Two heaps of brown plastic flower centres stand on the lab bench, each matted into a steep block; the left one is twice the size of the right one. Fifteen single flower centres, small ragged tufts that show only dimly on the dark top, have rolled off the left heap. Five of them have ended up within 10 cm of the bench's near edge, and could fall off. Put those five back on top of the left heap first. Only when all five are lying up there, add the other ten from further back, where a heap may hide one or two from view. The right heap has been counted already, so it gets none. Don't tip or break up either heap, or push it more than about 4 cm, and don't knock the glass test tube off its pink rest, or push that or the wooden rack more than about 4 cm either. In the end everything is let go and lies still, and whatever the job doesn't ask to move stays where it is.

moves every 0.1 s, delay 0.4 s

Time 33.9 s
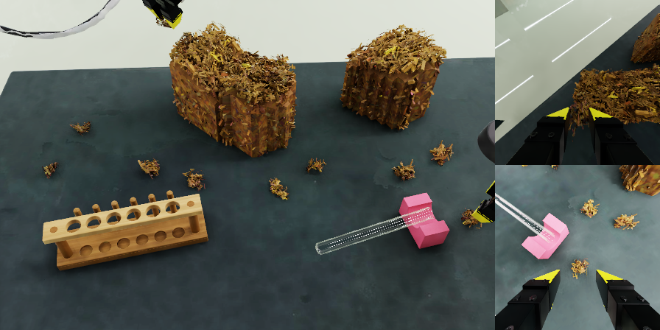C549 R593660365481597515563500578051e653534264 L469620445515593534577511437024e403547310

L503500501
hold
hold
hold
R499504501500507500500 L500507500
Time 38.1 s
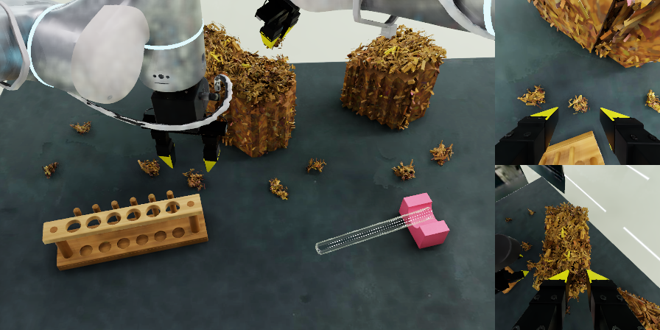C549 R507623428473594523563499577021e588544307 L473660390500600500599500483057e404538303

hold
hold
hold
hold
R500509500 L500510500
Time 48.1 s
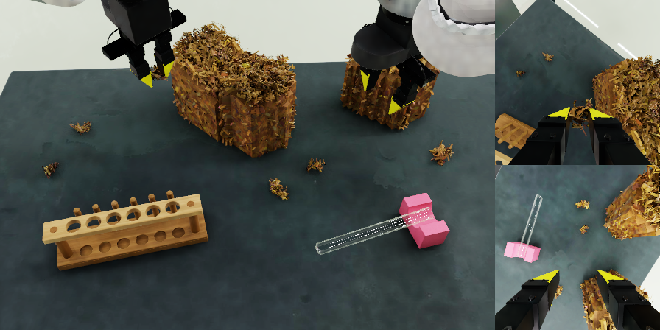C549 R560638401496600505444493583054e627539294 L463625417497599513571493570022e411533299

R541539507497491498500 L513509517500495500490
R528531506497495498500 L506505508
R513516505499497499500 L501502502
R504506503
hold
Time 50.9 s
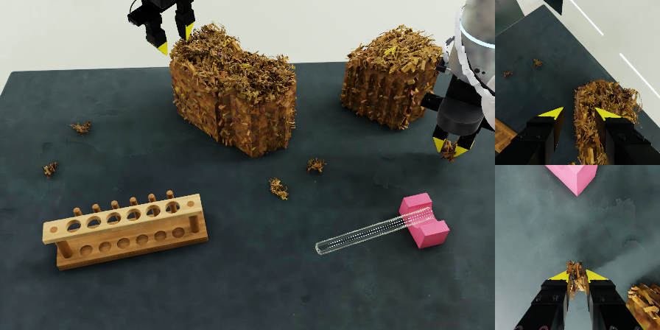C549 R587661401501600499419501559019e638548295 L462624427496599516574492567050e415538303

R434457522504516502490 L444537468498520501500
R433460524503516502490 L445538468497520501500
R431463524503516503490 L445539468497520501500
R430465524503517503490 L446539470498520501500
R429471523502517503490 L448539470498519501500
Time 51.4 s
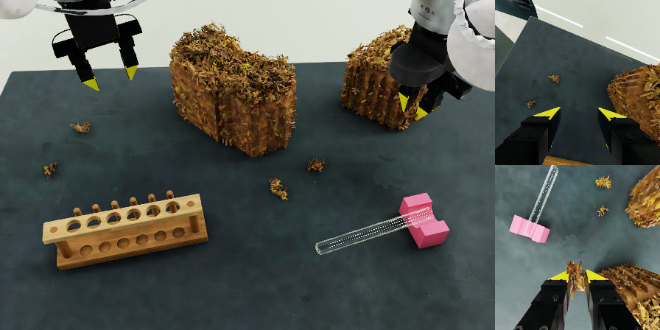C549 R563639404496600504447494585019e626540295 L436637414499599516595496531051e394532294

R428475524503518504490 L450539471498518501500
R427483524503519504490 L462530477498512500500
R427489523502519503490 L472523482498507500500
R428496523501518503490 L486511492499504500500
R429501523501516503490 L495504496
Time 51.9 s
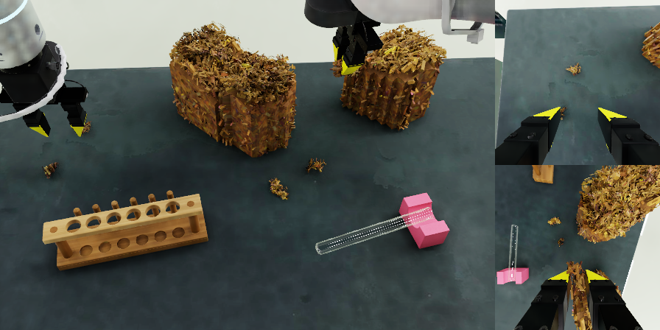C549 R532624415493599509481490598019e601541303 L413654401501599514599500490051e378534288

R445504518501512503490
R458505512502508502490
R478503506501504501490
R490500502
R497498500
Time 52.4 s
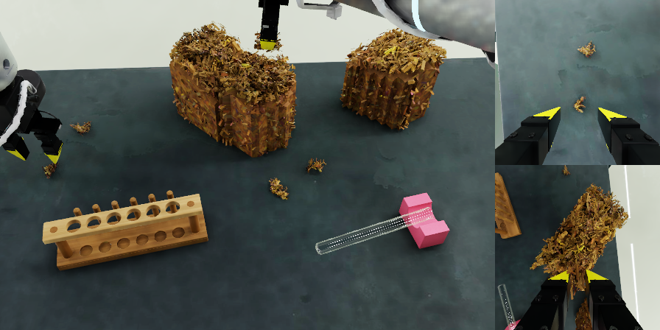C549 R502622426490599513513489598019e575551310 L405660397502599512599500484051e373536286

R499497500
R499497500
R499497500
R499498500
hold
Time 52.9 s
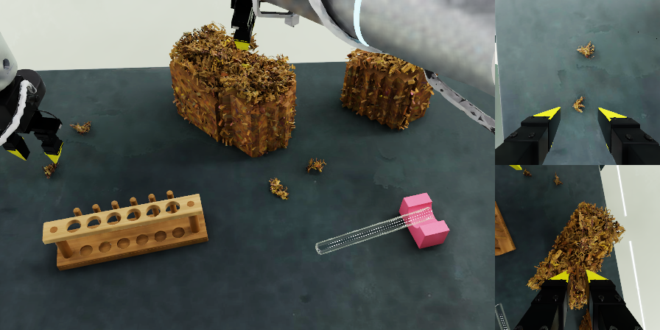C549 R497623428490599514517488598019e567556312 L405660397502599512599500484051e373536286

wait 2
R500509499 L500506501500504500500
R500518499 L501511502500508500500
R501523498 L501519503500509500500
R503525499 L501524503500510500500
R504520500 L500523502500507500500
R504516500 L500520501
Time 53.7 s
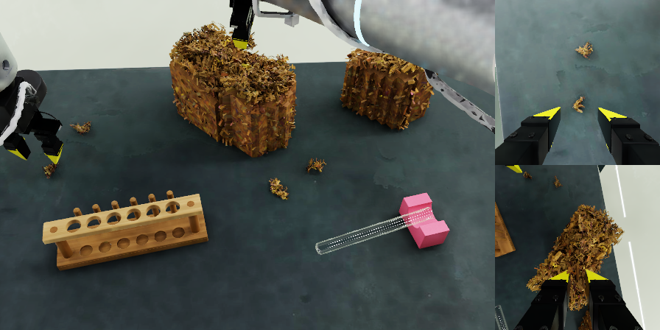C549 R496625428489598515517487598019e567556312 L406661397503599512597500477051e372537287

R503509500499500499514 L500515501
R502505500500500500514 L500511501499501500500
R501503501500500500511 L500506501500501500460
R503503500 L500503502500500500460
R503493499 L501501501500500500462
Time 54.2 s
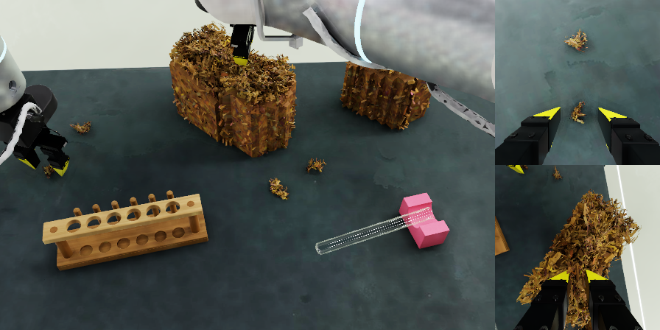C549 R497632427490599514517488598020e568557312 L406670398504599512595500468051e372541291

R503484497500502500500 L501501501500500500481
R508472481500509502500 L501501501500500500488
R511463465500515504500 L501501501500500500488
R520470448500519504521 L502491500500500500488
R526481439500523504521 L503480500
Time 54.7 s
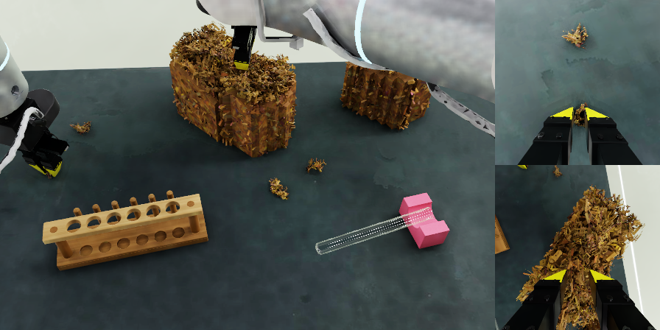C549 R498631427491599513518488598031e571553310 L406672399504599512594500467013e372542292

R529509435499522504511 L515462507501499499490
R527529439499521504500 L526448514502498498490
R524553449497520502500 L540443524504499498490
R520565459497519502500 L547444529504499498490
R516571468497518502500 L553449530504499498490
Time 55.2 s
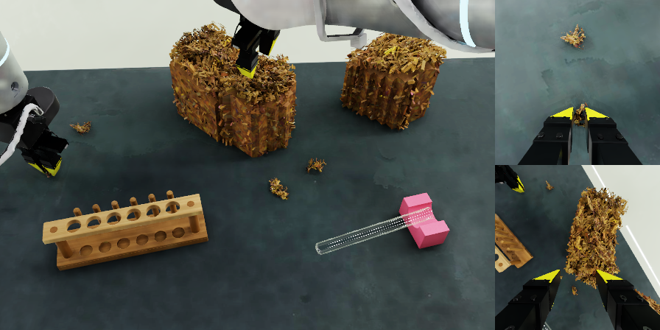C549 R504622404487597519556491583052e585536300 L407667397504599510595500468013e373540291

R515573472497517502500 L556453532504499498490
R511558480498512501500 L558457531503499498490
R510546483498507499500e481504504 L559459532503499498490
R505523492499503499500e487502501 L560461532503499497490
R503509496 L561463533504499497490
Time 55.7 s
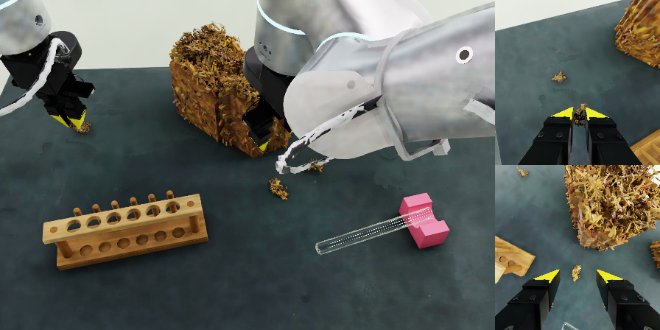C549 R509649388485596522583500556052e591530294 L427644408507599513596497472013e381536291

L561468534504498497490
L563472533503498497490
L565481534502498498490
L567488536503498498490
L566498535503499497490
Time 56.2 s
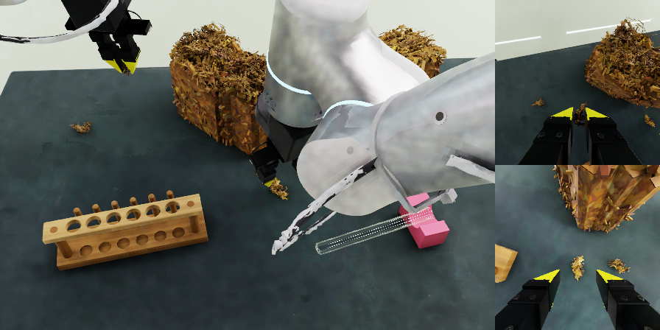C549 R512660384487597521586500551052e587531296 L453626423511598517597493477013e396538300

L564506532502499497490
L549510525
L536510518501499499490
L520507509
L508504503
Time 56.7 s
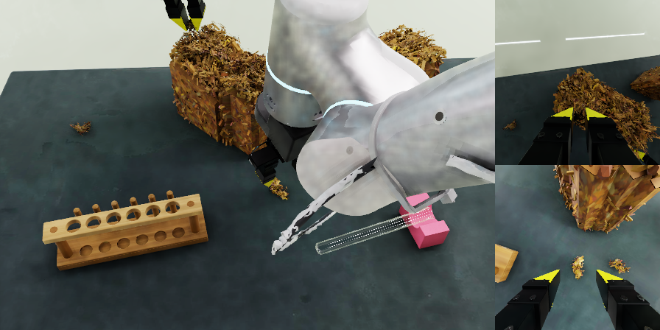C549 R512660383487597521586500551052e586531296 L481620439515597521598489482013e414547311

L502501501
L500498502
L500498501
hold
hold
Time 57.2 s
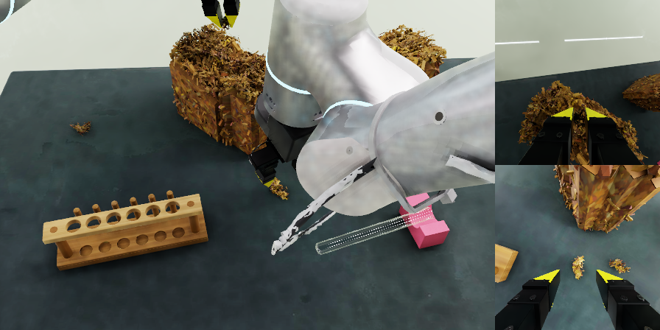C549 R512660383487597521586500551052e586531296 L490623443515596522598488482013e424555316

hold
R499511502 L500508500
R498521504 L499517500
R499528504 L498522499
R501528504 L498523499
R500521504 L499518499
R500516503 L499515498
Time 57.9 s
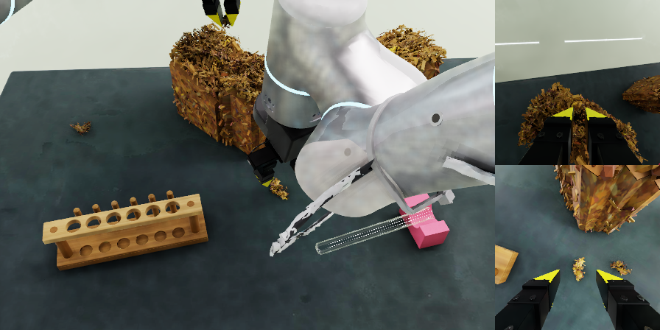C549 R511662384487597522585500552052e585533297 L490625444516596523598488482013e424555316

R500509502500501500460 L499509499499500500519
R501505501500501500460 L499504499499500500519
R501502501500500500462 L500501500500500500515
R501501501500500500482
R501501501500500500484 L498492499500501501500
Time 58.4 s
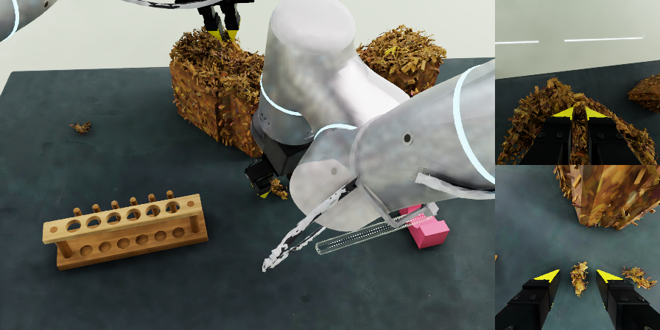C549 R510671386487597521586500551038e581537301 L490632443516596522598488483016e423557317

R501501501500500500484 L496485498500502501500
R502490499499501500484 L482473495501507502500
R502478497 L468466492501511503500
R498454500500504502490 L449470487500515503522
R494435502501506503490 L438477484501519504522
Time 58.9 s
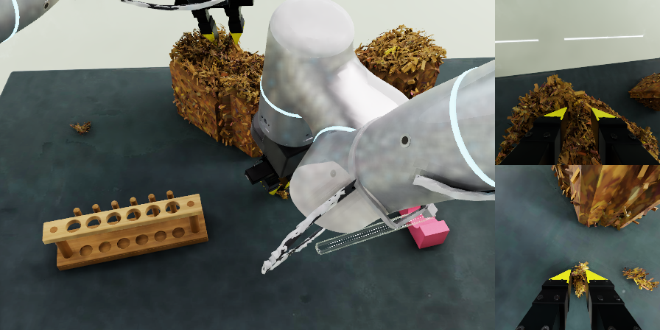C549 R510671386488597521586500551017e581536300 L489631442515597521598488481030e421555316

R488422511502510505490 L430494483500518504512
R484418517502512505490 L429507483499517504500
R480421525502513505490 L431522485499517504500
R477424530502513506490 L435531487499517503500
R472439542502513505490 L438540487498517503500
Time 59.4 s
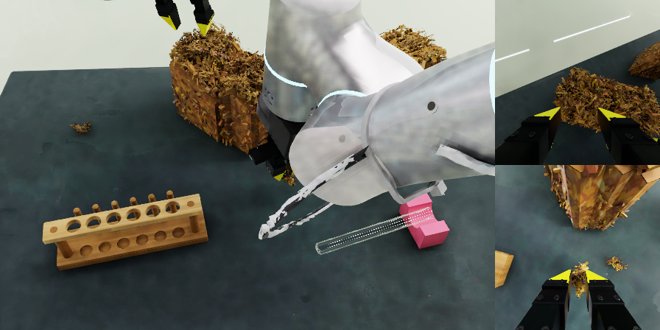C549 R512653385490598519591502542017e586531295 L468621436515597517587496450051e409548311

R468454551502513505490 L440544488498517503500
R465479557501513504490 L442547489498517503500
R466498560500513504490 L443549490497517503500
R474508548500510503490 L446549490497515502500
R481511534500507502490 L449547491498514502500
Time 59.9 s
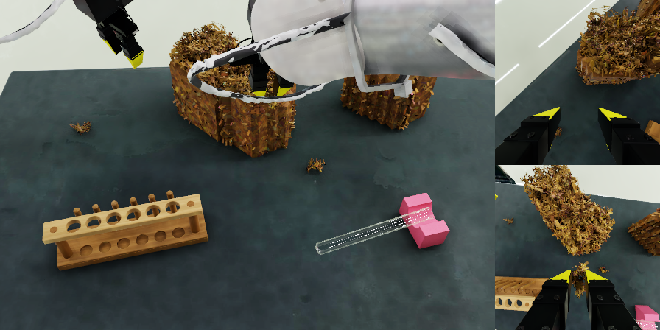C549 R503622402488597523598508518017e582530293 L440636430513598512563501423051e392547307

R489507516500503501490 L461537492498511501500
R494502506 L472527494498506501500
R497500500 L485514498
R498499500 L494505500
hold
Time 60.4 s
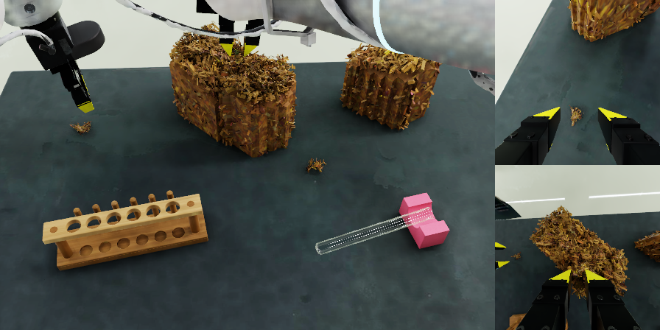C549 R493623421488596525599512503017e568543303 L417657426511599505537501407051e382553307

hold
hold
hold
hold
R500508500 L501511502
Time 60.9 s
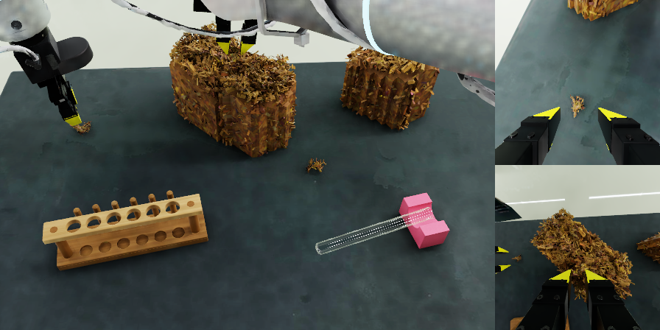C549 R493623422487596525599512503017e567544304 L413660426511599504536500407051e380556308

R500517499 L502521503
R501523498 L502528501
R502524498 L502529499
R503518500 L502522499
R503513500 L501516499
R502507501499501499515 L501508500500500500460
R502503501499501499515 L500504500500500500460
R500500502500500500511 L500501499500500500462
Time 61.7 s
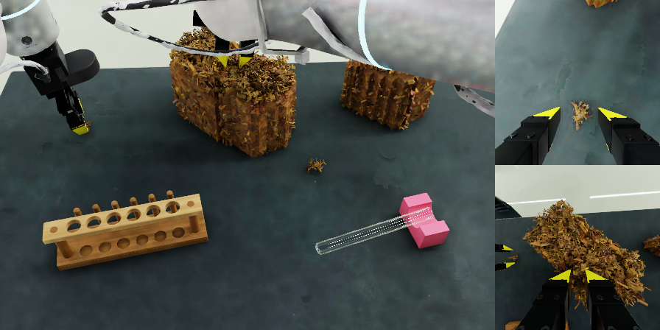C549 R492630421487596524599513503017e566546305 L414670427511599505535500407051e380560310

L500501499500500500481
R502492499 L500501499500500500484
R503485498501498500500 L500501499500500499484
R513474493501490500500 L500489499500499500484
R522466486501484499500 L500478499
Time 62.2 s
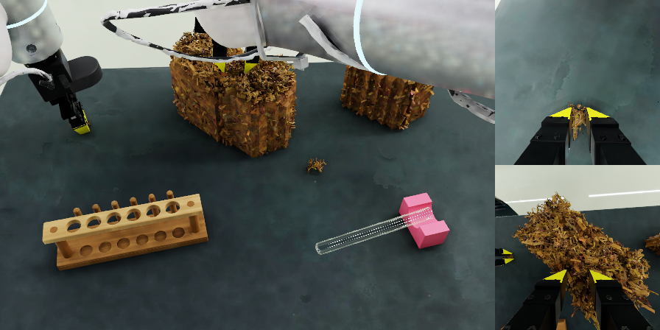C549 R492632421487596524599512503030e567546305 L415671427511599505535501406017e381561311

R537470479502479500522 L512456504501494500490
R546477474502475500522 L522440508502488499490
R551500469501475500511 L536432514504485499490
R551516470502476501500 L544432516505483499490
R546537470501475500500 L552437515505483499490
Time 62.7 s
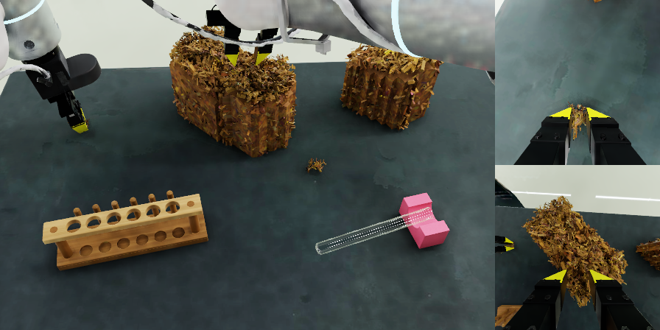C549 R500623417484596523596510526040e577540302 L415666426511599503540499409017e382558309

R539547473501474500500 L555441515504483499490
R530554476502475500500 L559446515504484499490
R526558478503475501500 L563449517504485499490
R523559479502476501500 L569460517504485498490
R522558481502478500500 L573469519504484498490
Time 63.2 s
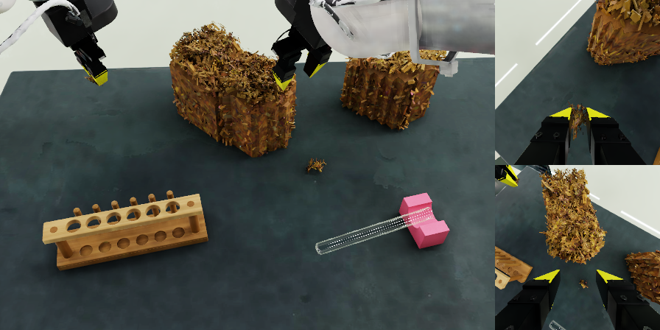C549 R521632404474595518572506569051e602534298 L434638431510599511569501428017e391549308

R516544486502484500500 L574486517503485498490
R511533488501489500500 L575498517504485498490
R505516494500495501500 L559505512503489498490
R502506496 L544508507501494499490
L523504505
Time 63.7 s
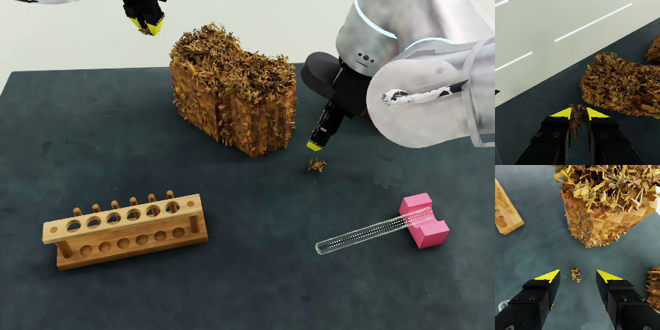C549 R530656397467594513538500593051e614540301 L463621440509598519590501456017e408548311

L510501503
L503499501
hold
L501498500
hold
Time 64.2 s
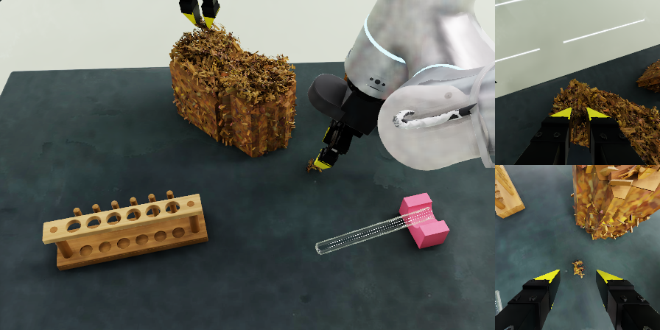C549 R531660395466593512534500594051e616543302 L480623443508597523594500467017e421553315

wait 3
R498505501500496497500 L500504500500495500490
R497510501499492494500 L499509500500489500490
R493516503498490493500 L500514499500490501490
R491520505498489493500 L501518498500492501490
R491520504499493495500 L502517497500495501490
R493518503499496497500 L500515497
R496514501 L500509498499500501515
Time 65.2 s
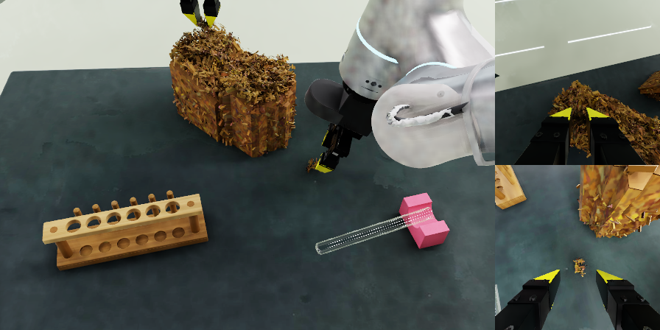C549 R531664395471596507524500597051e614544304 L480624444506597524598499479017e422553315

R498511502 L500504499499500500515
R498506502500500499460 L500502500500500500512
R500503502500500499460
R501501502501500500463 L497494499
R501501502501500500482 L494486498
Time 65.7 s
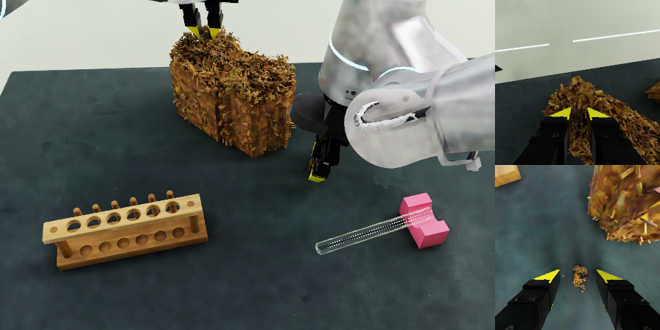C549 R528671396476597503516501599051e609548308 L481629443504597524599500484028e423553315

R501502500500501499488 L477473496501499500530
R501502500500501499488 L462465493501498500530
R503489500500501500488 L441468490502496500518
R504477499 L429474489502495500500
R502453499500510500490 L422485486501495500500
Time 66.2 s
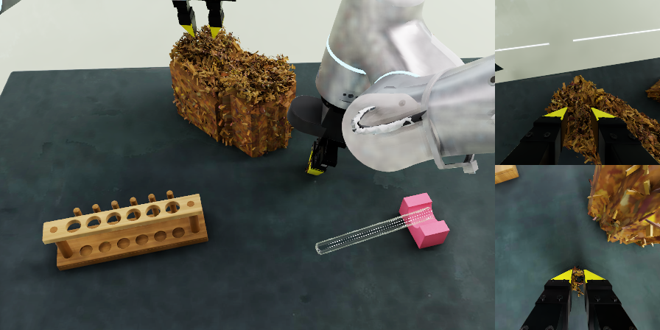C549 R528671396476597504516500599013e608548308 L478626442504597524599500484042e419550313

R497435499501517499490 L420491487502496500500
R488425503502522499490 L420498485501496500500
R483424504502526499490 L422500484500495499500
R476427513503526499490 L439501488500496499500
R470428520503525500490 L454501492
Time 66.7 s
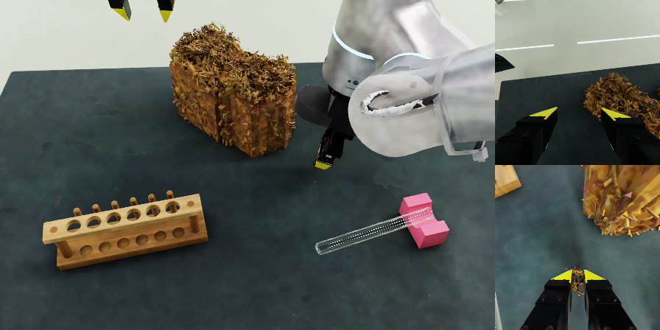C549 R531659395479598504530502595013e608543304 L449616437502596527599501489059e403540304

R462441532504525500490 L477501495
R456454540504525500490 L491501497
R453477545503525500490 L498501499
R452493549504525501490
R463504540503518500490
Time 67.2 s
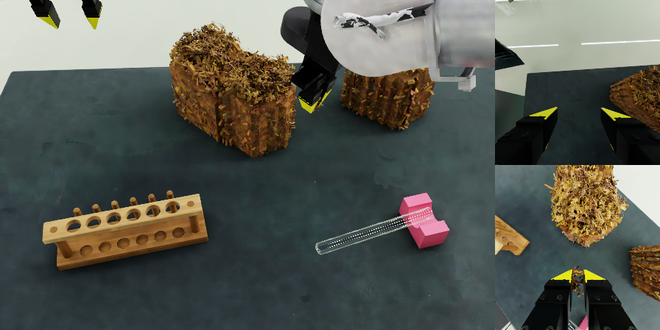C549 R521627401485598514573501568013e598534297 L424616433502596528600500493059e390535296

R473508528502511499490
R485505515501506500490
R495503507
R500501503
R501500502
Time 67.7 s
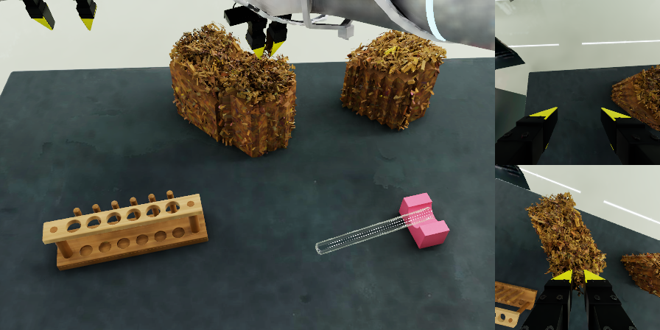C549 R503622419491597522593500537013e576540302 L424616433502596528600500493059e389535296

hold
hold
hold
hold
hold
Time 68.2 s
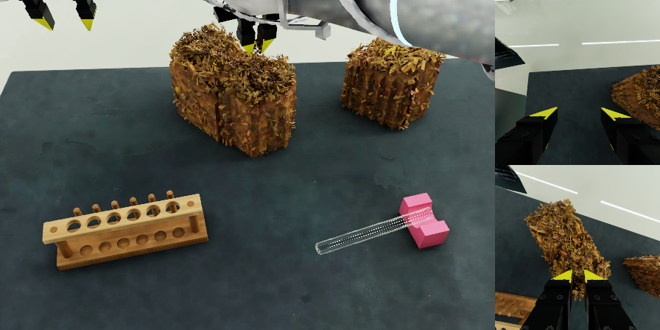C549 R502623421491597522594500535013e571543304 L424616433502596528600500493059e389535296

hold
R500504500500505500490
R500509500500511500490
R500513499500510499490
R498515498500508499490
R498513498500505499490
R499511498
R499506498500500500519
R499502498500500500519
R499500499500500500514
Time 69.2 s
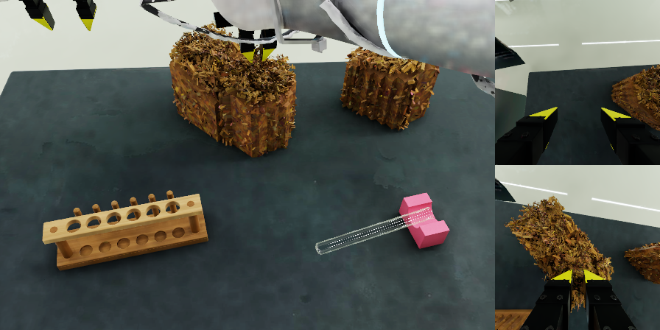C549 R502629422495597523598500519013e569544304 L424616433502596528600500493059e389535296

R499498500
R502489498
R505480497
R524468492501498500530
R541461487501496500530
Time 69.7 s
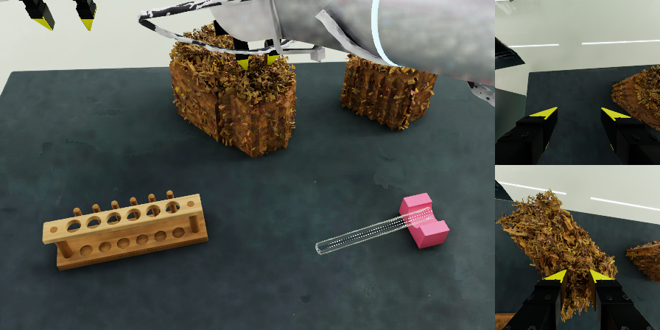C549 R502630422495597523598500519030e570543304 L424616433502596528600500493059e389535296

R560467483501496501516
R570476482501495501500
R560489482499496500500
R545494486
R521496493
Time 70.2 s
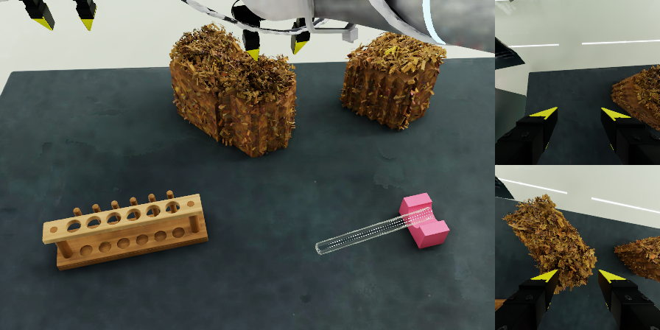C549 R515619417494597524597500524059e579536299 L424616433502596528600500493059e389535296

R508498496
R500498499
R499499499
R499498499
R499498499
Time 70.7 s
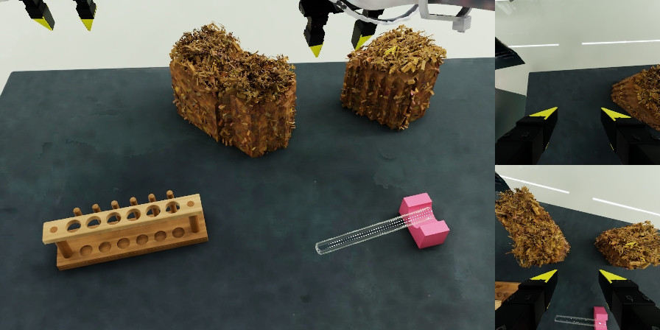C549 R534617412494597523597500526059e595528292 L424616433502596528600500493059e389535296

hold
hold
hold
hold
hold
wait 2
